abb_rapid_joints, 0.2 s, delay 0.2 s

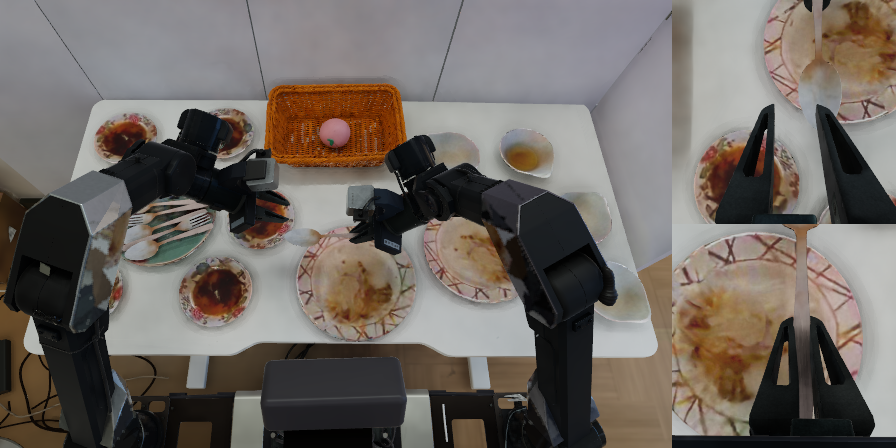R joints 28 126 -80 24 39 -54, 328 -42 117, -3 67 -74, 100 0 -4, 11. L joints -19 121 -84 32 -45 62, 350 88 175, 3 -74 -67, -100 -1 -4, 27. Camera 2 -2 856, 43 -1 -90, -1 -100 0
T_ROB_R: MoveAbsJ [28.5,126.3,-80.0,23.8,38.5,-53.5], vmax, fine, tool0;
T_ROB_R: g_MoveTo 10.8;
T_ROB_L: MoveAbsJ [-19.3,120.7,-84.4,32.0,-44.9,61.8], vmax, fine, tool0;
T_ROB_L: g_MoveTo 27.4;

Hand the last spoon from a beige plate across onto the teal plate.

T_ROB_R: MoveAbsJ [34.2,128.3,-82.8,16.9,37.0,-45.5], vmax, fine, tool0;
T_ROB_R: g_MoveTo 0.0;
T_ROB_L: MoveAbsJ [-23.4,121.3,-81.1,28.2,-41.9,58.1], vmax, fine, tool0;
T_ROB_L: g_MoveTo 28.0;
